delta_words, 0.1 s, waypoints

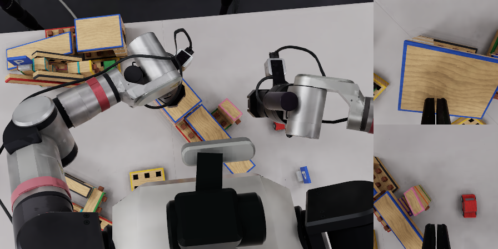R 193 1051 216, -16 96 22, 99 16 5, 0. L -62 1101 257, 1 100 0, 80 -1 -60, 0. Camera 1224, 0 99 15, 100 0 0

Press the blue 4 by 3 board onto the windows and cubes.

R right 4 up 1 ccw 1 L right 2 down 7 near 4 tipleft 1
